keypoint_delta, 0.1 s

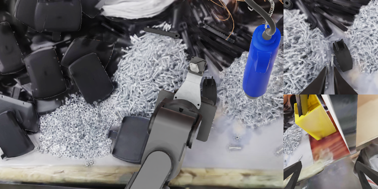R 252 1074 128, 2 63 77, 85 39 -35, 99. L -22 1124 298, 17 86 48, 94 0 -34, 13. Camera 1139, -10 96 27, 99 10 0

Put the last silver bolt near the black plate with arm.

R501502499 L500508498503503493494503496
